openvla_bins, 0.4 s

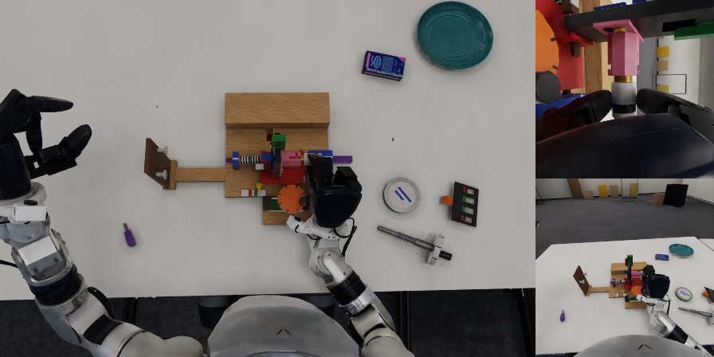R 86 -34 735, -34 -81 48, 1 -51 -86, 22, tips -19 65 119, -19 102 118, -53 46 56. L -235 -74 471, 80 -53 27, -18 -64 -74, 30, tips 8 64 124, 13 109 122, 51 52 62. Camera 832, 0 -22 -98

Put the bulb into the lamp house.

123 128 128 128 128 128 12 128 128 128 128 128 128 128 128 128 128 128 128 128 128 128 96 128 128 128 128 128 128 128 128 128
